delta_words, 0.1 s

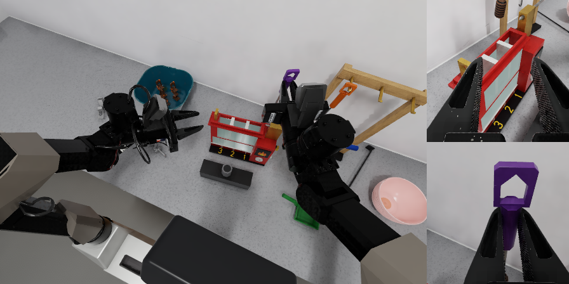R 168 357 310, -2 -2 100, 100 -6 2, 15. L -44 448 269, 94 14 31, 31 0 -95, 40. Camera 727, 0 91 42, 100 0 0

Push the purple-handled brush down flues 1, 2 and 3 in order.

R right 28 down 8 near 8 tipaway 1 cw 4 tipleft 1 close 15 L open 1
